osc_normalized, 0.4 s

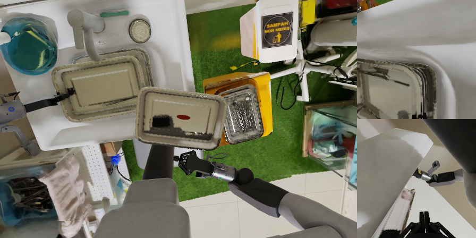R 132 -95 88, 41 91 0, -65 29 70, 0. L 385 276 25, 3 -53 -85, -3 85 -53, 10. Camera 508 -149 747, -33 4 -94, -10 -99 -1

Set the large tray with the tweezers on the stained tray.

[0.000, 0.000, 0.000, 0.000, 0.000, 0.000, 1.00, 0.128, -0.125, -0.111, -0.024, -0.029, -0.003, 1.00]
